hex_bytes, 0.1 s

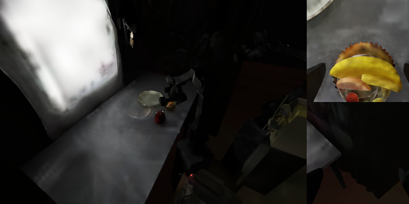R 584 351 913, -24 63 73, 95 0 32, 86. L 124 607 737, -9 96 28, 95 -1 31, 86. Camera 645, 0 62 79, 100 0 0

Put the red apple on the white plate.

8008008008008008000007F78007E6800800800002
